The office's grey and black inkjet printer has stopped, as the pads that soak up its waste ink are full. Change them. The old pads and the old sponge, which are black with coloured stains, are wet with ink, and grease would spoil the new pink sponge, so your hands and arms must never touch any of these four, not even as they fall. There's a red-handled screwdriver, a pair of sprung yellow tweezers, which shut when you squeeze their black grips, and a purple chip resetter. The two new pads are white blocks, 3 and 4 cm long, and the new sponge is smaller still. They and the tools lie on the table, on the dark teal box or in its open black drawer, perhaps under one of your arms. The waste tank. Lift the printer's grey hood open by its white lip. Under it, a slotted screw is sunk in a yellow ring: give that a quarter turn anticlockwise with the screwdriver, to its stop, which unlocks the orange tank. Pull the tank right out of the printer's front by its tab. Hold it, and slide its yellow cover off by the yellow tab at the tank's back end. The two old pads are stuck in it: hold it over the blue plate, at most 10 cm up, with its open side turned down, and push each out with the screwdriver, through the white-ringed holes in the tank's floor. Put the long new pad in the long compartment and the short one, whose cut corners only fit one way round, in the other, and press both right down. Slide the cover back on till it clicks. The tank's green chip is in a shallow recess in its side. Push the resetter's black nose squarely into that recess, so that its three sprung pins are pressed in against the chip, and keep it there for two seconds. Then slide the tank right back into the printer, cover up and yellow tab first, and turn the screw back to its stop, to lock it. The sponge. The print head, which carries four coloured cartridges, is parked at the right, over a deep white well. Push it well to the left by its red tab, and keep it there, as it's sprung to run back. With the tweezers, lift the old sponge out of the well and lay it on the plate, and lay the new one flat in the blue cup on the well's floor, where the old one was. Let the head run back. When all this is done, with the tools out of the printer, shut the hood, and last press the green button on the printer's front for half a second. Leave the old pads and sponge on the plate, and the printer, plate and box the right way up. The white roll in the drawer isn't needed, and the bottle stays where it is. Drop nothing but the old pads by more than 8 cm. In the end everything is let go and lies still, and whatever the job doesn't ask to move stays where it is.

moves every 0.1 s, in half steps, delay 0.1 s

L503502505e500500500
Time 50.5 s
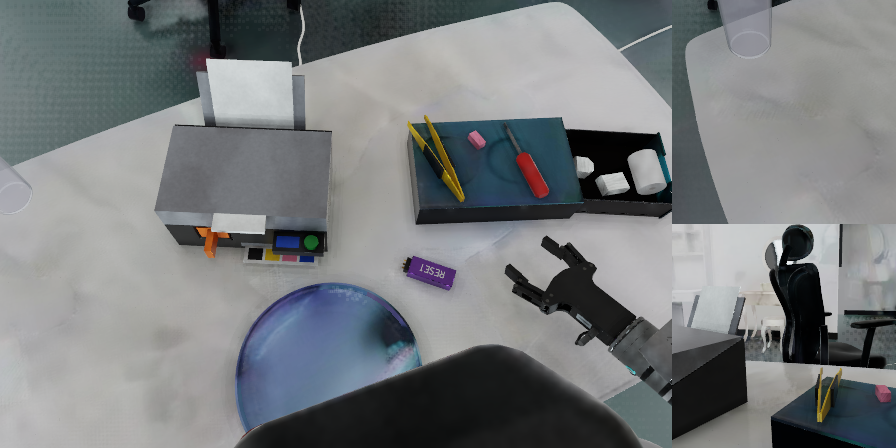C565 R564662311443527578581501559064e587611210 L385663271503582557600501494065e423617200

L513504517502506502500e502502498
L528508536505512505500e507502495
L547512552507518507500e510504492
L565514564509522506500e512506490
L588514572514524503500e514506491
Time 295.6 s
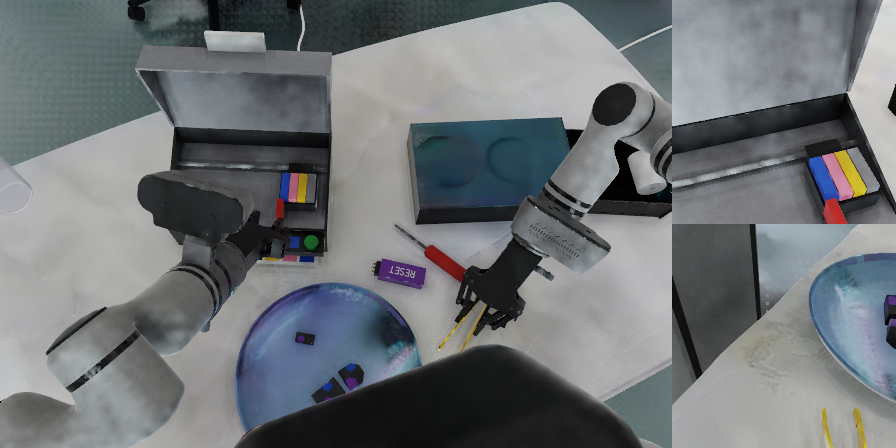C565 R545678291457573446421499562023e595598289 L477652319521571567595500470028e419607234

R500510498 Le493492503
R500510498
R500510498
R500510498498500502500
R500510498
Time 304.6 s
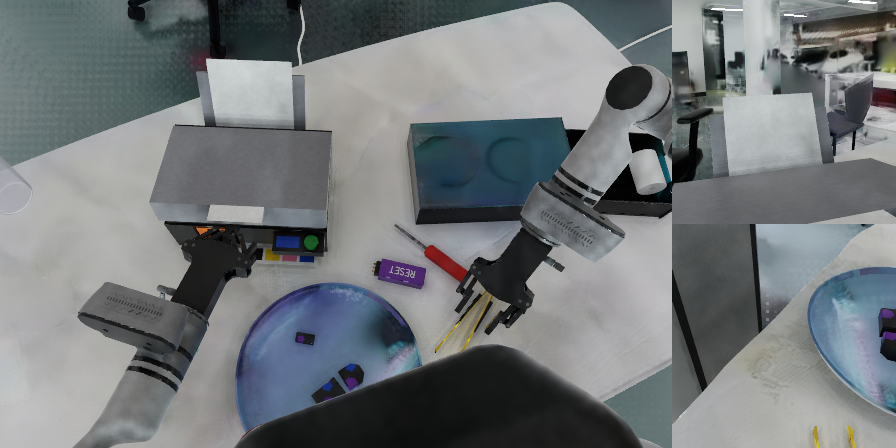C565 R546672292456572446422499562042e597595290 L467653320529521593595500470000e429619195

L501522504e493500515
L498524502
L500522500
L502524498
L510514492498500500500
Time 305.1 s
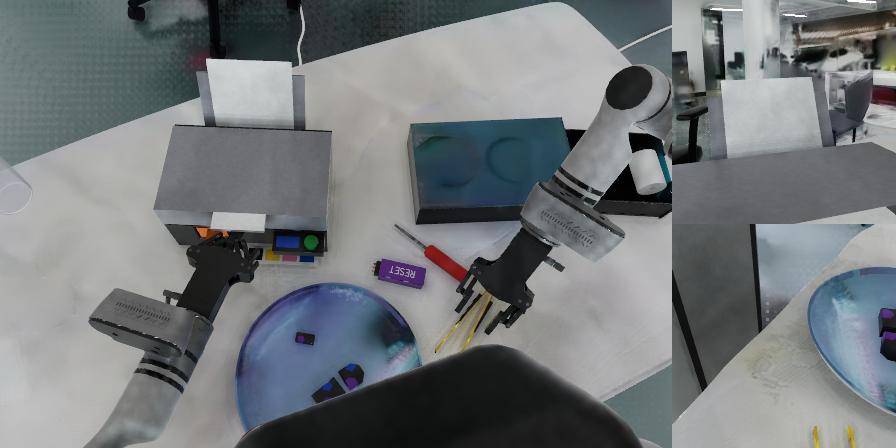C565 R546672292457572446422499562042e597595290 L467658320529521593595501470000e428619197

L515502487
L516502483496500501500
L511506486
L508502489
L507502487498500502500
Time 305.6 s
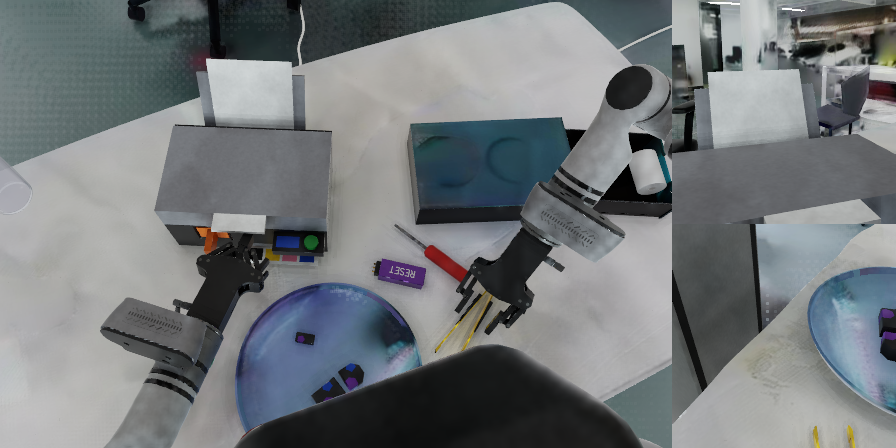C565 R546672292457572446422499562042e597595290 L471659317529523593595500470000e430620194

L509502487
L508502489
L508504489496500501500
L508502491
L505502493
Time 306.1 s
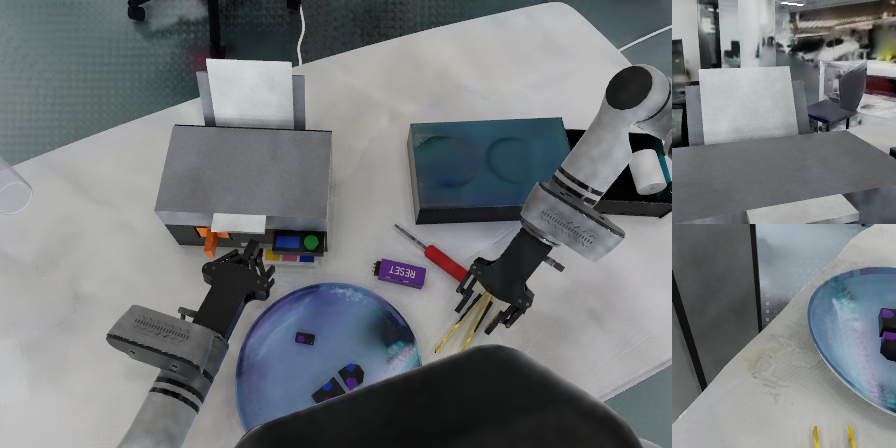C565 R546672292457572446422499562042e597595290 L473659314530525592595500469000e432620192

L503502493
L505502493
L505502493498500502500
L505502493
L505502493
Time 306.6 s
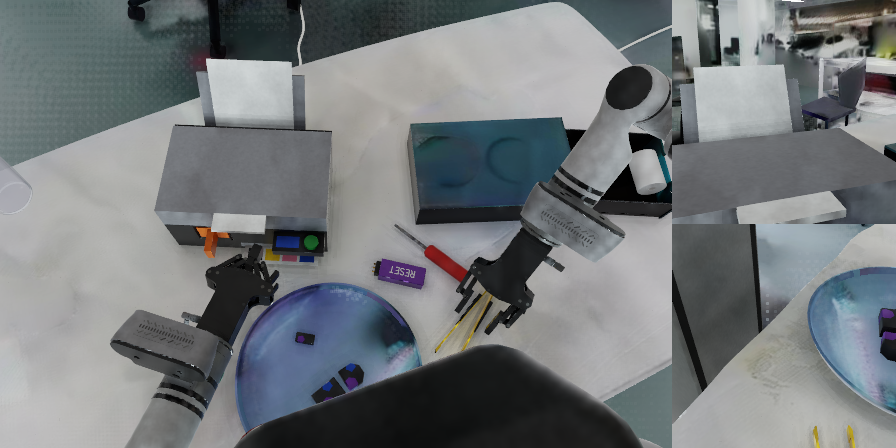C565 R546672292457572446422499562042e597595290 L474659313530526592595500469000e434620190

L505504493
L505502493498500502500
L505500493
L505500493
L503504494
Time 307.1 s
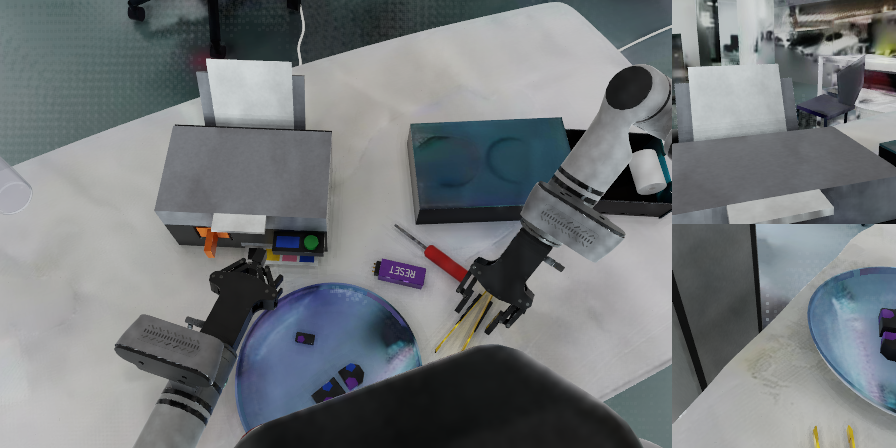C565 R546672292457572446422499562042e597595290 L475659311529527592595500469000e435620188

L503504496
hold
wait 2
L509502506487508506500
L518502514474516509500
L521494516472518509500
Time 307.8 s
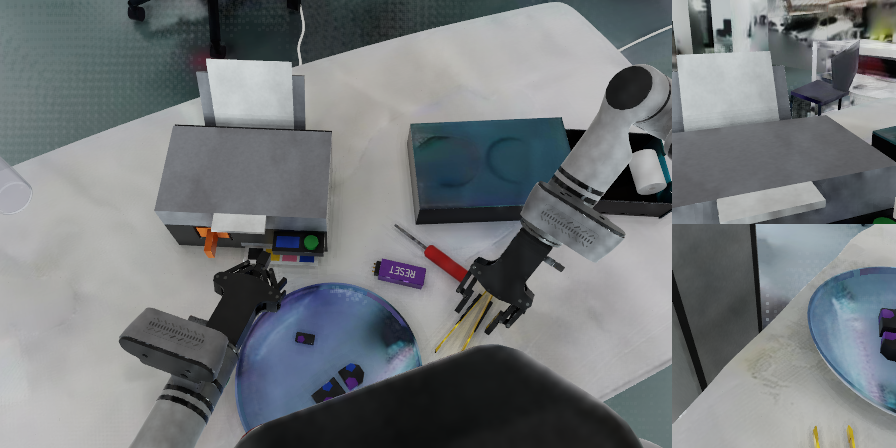C565 R546672292457572446422499562042e597595290 L477659311532534588594500466000e435620190

L522500512471518511500
L524498511471516513500
L526494511471516513500
L531492510473516513500
L531492508475514515500
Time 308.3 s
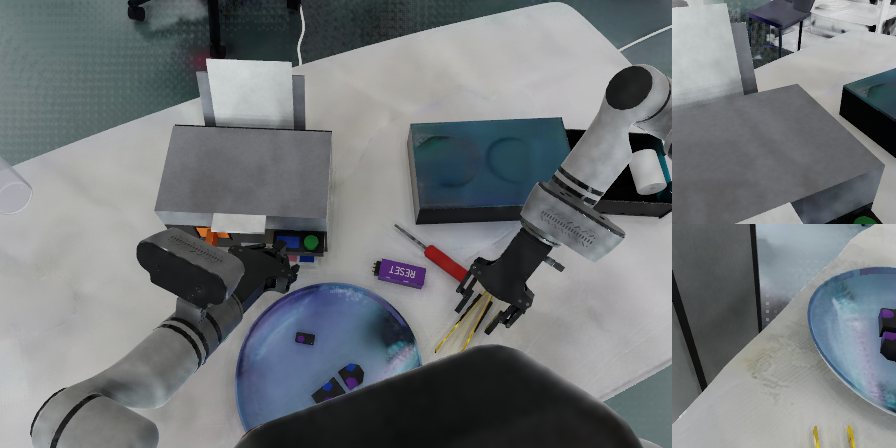C565 R546672292457572446422499562042e597595290 L482660314538560570588498453000e429620209

L524492505486508511500e483480576
L522494504488506510500e487476567
L513500505485506513500
L519496508486506511500
L518498503488504508500
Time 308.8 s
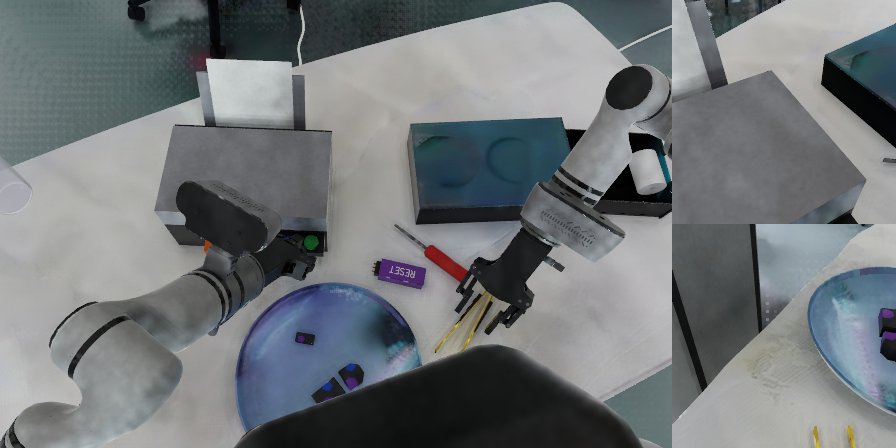C565 R546672292457572446422499562042e597595290 L488659315536574557585499448000e427615229

L513502505493502505500e499480538
L511508506495502503500e494480529
L505510507497502506500
L505508507497500504500
L507508505495500503500
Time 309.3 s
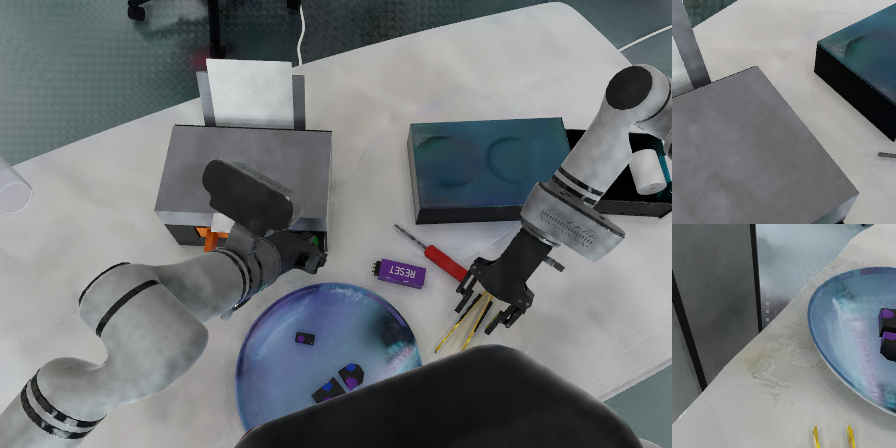C565 R546672292457572446422499562042e597595290 L491660316533579552584500446000e428611238

L507506503e498484522
L506504503e493486515
L499506504
L497508504
L499508504
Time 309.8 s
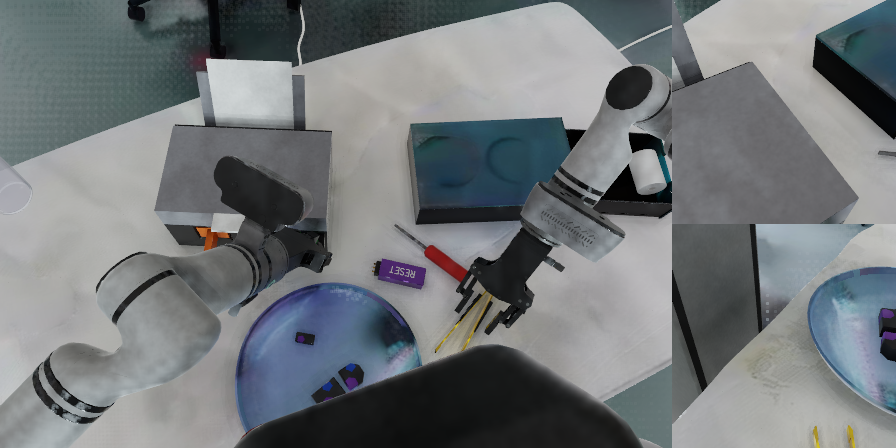C565 R546672292457572446422499562042e597595290 L492662317532580551584500446000e428610240

L502510502
L502510500e495492507
L502508502e492488509
L497506506
L498508502
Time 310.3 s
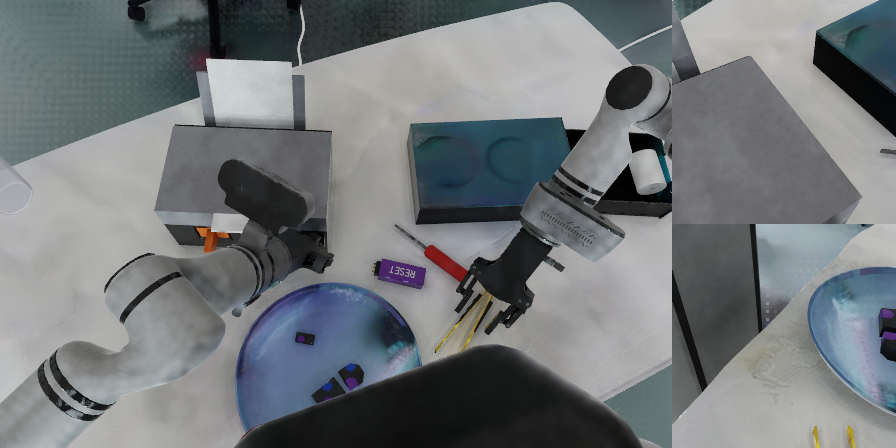C565 R546672292457572446422499562042e597595290 L493664318533580551584500446000e428609241

L498508500
L498510500
L498508500
L498506500e495492505
L498506498e495492505
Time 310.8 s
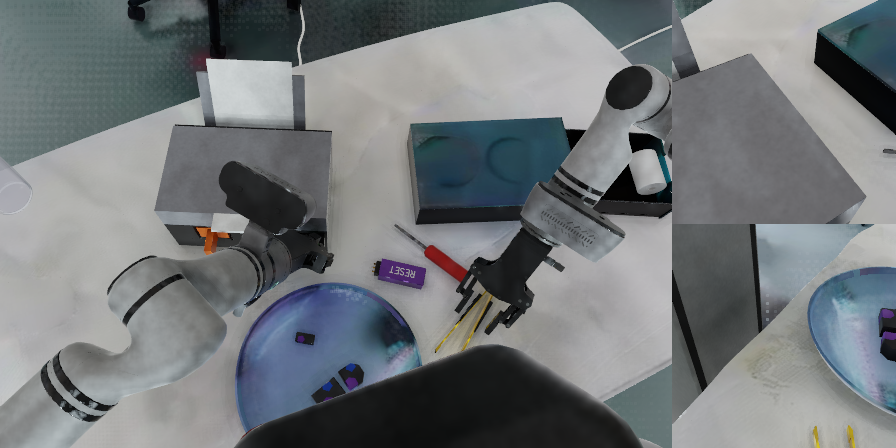C565 R546672292457572446422499562042e597595290 L493665318533579551584500446000e428609241

L494504497
L494504497
L494506497
L494506497
L494504497
L494504497
L496506497
L496506497
L494504497
L494504497
L496506497
L496506497
L494504497
L494504497
L496506497
L496506497
L494504497
L494504497
L496506497
L496506497
L494504497
L494504497
L496506497
L496506497
L496508497
L496508497
L496508497
L494506497
L494508497
L494508497
L494508497
L495508495
L495508495
L495508495
L495506495
L495506495
L495508495
L495508495
L493494493495500503530
L492480488493500507530
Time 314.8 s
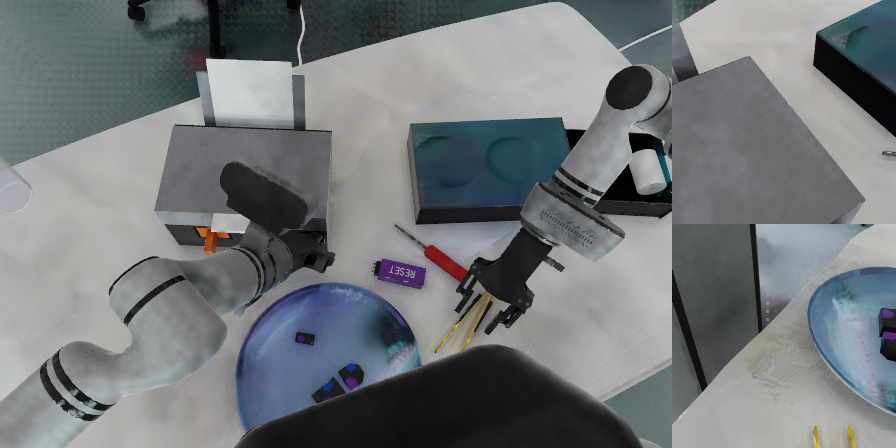C565 R546672292457572446422499562042e597595290 L493665318533579551584500446003e427608242

L492476490493500507523
L493480495495500503506
L496482487493500505500
L498484481488498508500
L499478471484500511500
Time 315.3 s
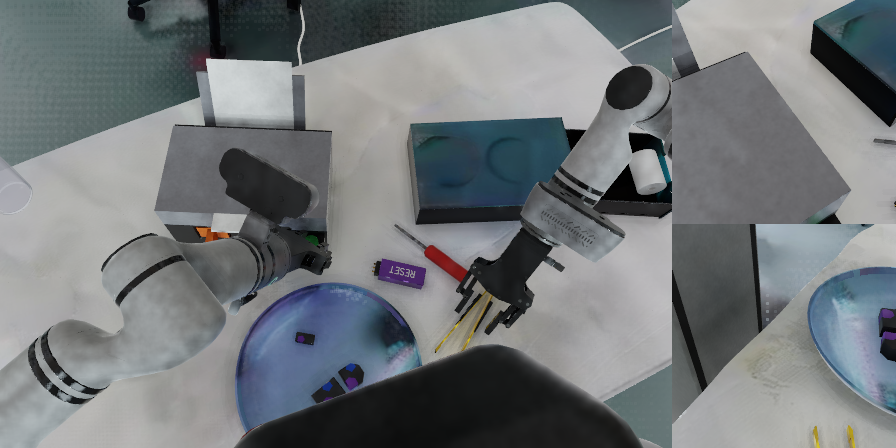C565 R546672292457572446422499562042e597595290 L492660314529584545584500446029e427604247

L499474463479500514500
L500482478488502510500
L501492496
hold
hold
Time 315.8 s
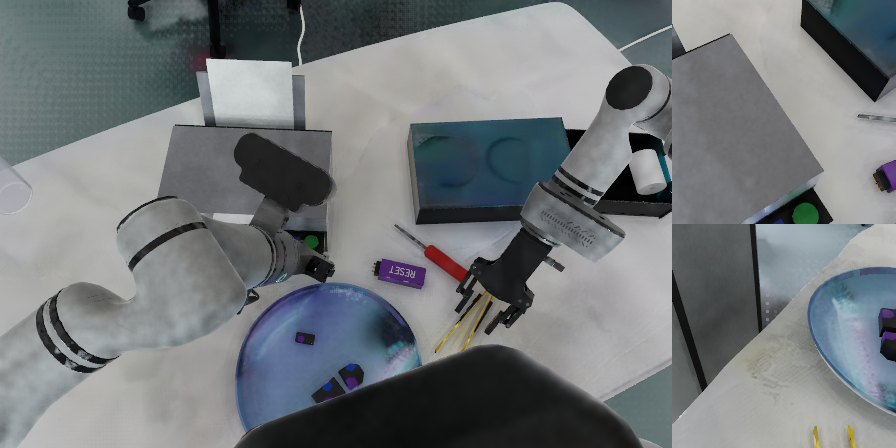C565 R546672292457572446422499562042e597595290 L492657309523590536584500446029e431598253

hold
hold
hold
hold
hold
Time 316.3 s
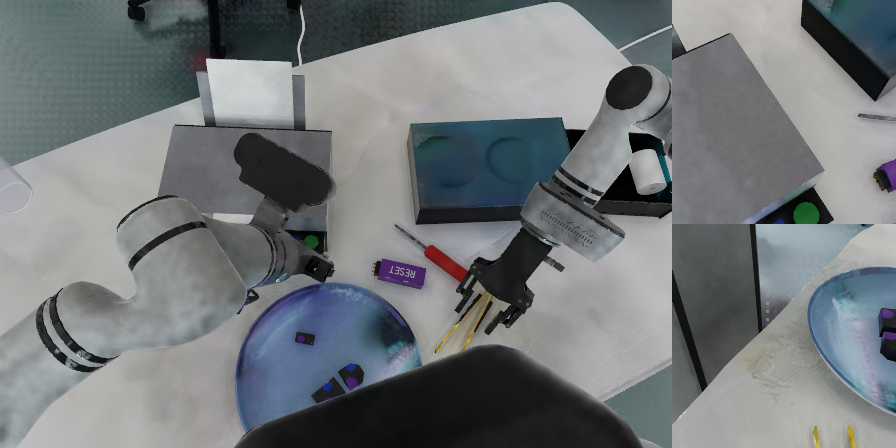C565 R546672292457572446422499562042e597595290 L492657309523590536584500446029e431598253

hold
hold
hold
hold
hold
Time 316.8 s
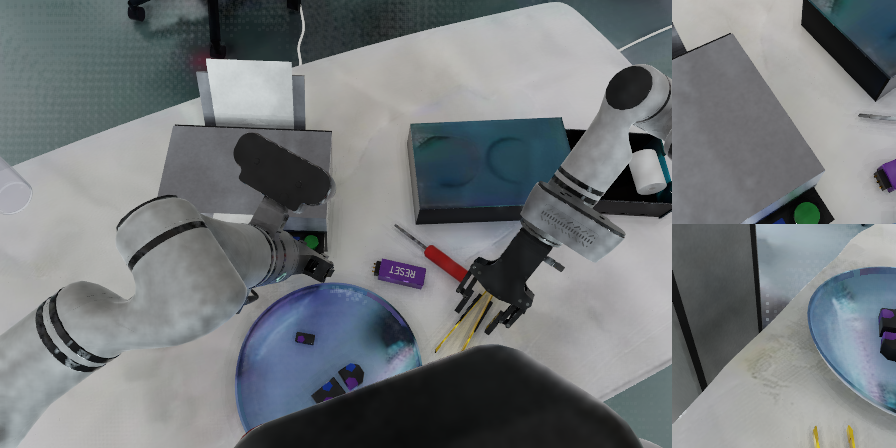C565 R546672292457572446422499562042e597595290 L492657309523590536584500446029e431598253

done
